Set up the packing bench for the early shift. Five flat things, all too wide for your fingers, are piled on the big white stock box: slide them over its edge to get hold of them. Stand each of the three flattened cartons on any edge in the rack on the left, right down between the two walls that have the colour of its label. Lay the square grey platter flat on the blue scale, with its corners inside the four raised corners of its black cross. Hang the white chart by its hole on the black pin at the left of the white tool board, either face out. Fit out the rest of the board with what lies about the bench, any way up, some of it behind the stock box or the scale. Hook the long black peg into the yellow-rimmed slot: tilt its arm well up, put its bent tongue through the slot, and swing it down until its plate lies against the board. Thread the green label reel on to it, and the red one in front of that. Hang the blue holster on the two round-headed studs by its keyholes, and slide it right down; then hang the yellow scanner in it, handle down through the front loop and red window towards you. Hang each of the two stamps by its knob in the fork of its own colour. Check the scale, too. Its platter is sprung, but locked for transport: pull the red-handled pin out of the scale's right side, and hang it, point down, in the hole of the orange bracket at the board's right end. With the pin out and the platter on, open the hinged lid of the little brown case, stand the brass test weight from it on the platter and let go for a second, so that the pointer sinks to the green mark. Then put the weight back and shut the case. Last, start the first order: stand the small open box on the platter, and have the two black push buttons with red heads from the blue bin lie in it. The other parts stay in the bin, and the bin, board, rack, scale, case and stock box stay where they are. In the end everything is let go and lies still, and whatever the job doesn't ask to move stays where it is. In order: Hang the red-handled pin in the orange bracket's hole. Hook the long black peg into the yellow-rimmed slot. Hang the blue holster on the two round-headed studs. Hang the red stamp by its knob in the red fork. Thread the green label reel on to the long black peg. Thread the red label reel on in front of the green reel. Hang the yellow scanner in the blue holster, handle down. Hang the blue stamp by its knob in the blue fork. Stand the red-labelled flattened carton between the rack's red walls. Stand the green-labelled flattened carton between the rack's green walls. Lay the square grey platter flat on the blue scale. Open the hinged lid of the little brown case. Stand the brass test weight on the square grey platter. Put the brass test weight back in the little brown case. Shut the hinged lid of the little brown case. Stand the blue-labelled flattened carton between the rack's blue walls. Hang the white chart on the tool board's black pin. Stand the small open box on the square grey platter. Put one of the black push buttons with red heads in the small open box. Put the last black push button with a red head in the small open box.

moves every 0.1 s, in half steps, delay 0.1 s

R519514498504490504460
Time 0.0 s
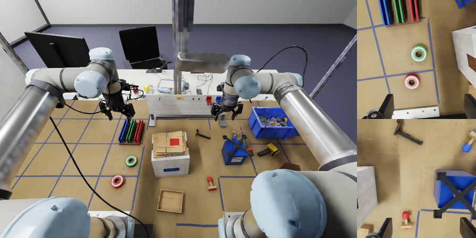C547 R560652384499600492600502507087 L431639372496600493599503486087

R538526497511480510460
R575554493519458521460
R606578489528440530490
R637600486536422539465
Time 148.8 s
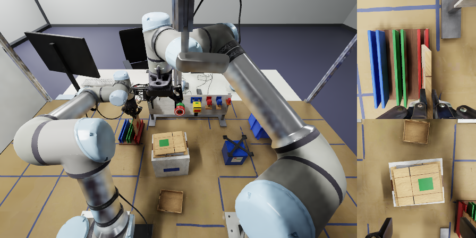C547 R488612364500600500400500499087 L428688425502600502600498497008

L500556500
L500556500
L500552500
L501538498
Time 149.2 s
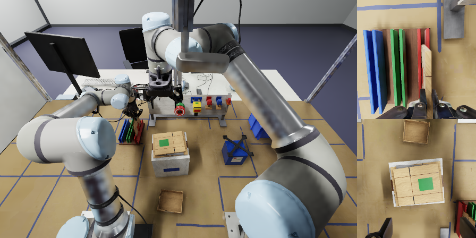C547 R488612364500600500400500499087 L428694425502600502600498497008

L501526498
L501516498500500500514
L500508500500500500510
L500504500500500500510
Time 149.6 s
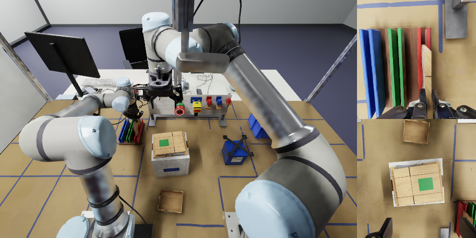C547 R488612364500600500400500499087 L428697425502600502600498497008

L500502500500500500510
L500500500500500500509
hold
hold
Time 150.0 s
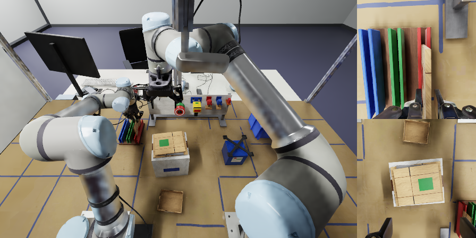C547 R488612364500600500400500499087 L428698425502600502600498497018

hold
R504522502501498503500 L500476500
R510544503 L499454497
R521590506499494506500 L501422494500500496500
R532628507500492509500 L503398490501500494500
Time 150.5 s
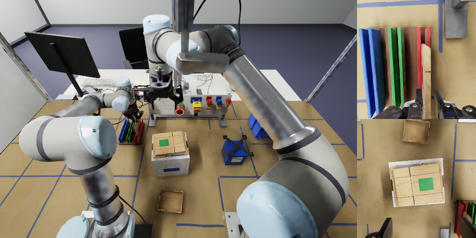C547 R488614364500600501400500499087 L428696424502600502600498497018

R542666510499490511500 L515402465501498476500
R549692509499488511500 L527414442503498459500
R554706509499486511500 L550432397505494428500
R555714510499486511500 L566450361505492402500
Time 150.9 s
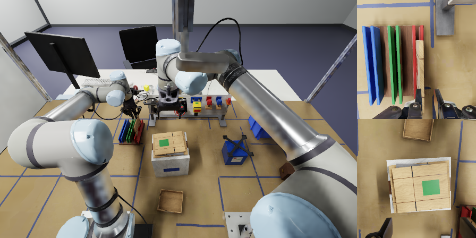C547 R493632366496600500400496495087 L429685421511599502599489498018

R552700508499488511500 L580460332506490382500
R548684506499488511500 L589462319507490371500
R538644506500492509500 L593462312508488365500
R529610504501494507500 L593460312510486361500
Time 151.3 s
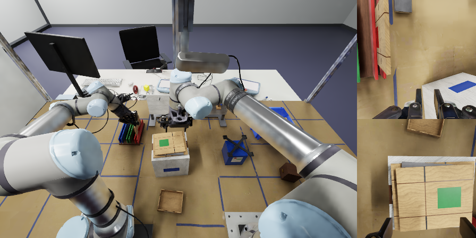C547 R499657367492600499401492490087 L438681401553585503585447500018

R519570503500496504500 L590460317509484363500
R511542501 L584460325509484368500
R506522501 L572464348508484383500
R503510499 L561466370507484398500
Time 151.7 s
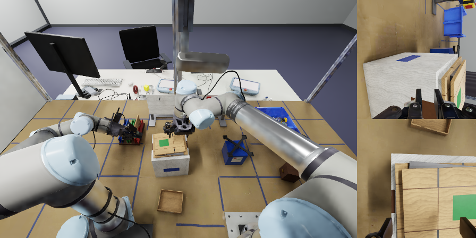C547 R502667367490599499401490488087 L450678378590542507542409501018

R500504500 L546472400504486421500
L533478427503488441500
L521484454501492462500
L511490474500494478500
